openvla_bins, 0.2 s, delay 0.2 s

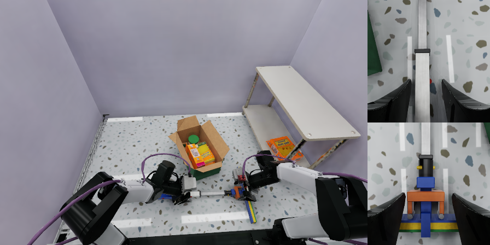R 250 316 776, -74 47 47, -4 -73 68, 70. L 26 334 767, 85 34 41, 5 72 -70, 47. Camera 812, 0 -69 -73

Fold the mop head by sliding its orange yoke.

128 128 129 127 128 130 206 128 128 128 128 128 128 140
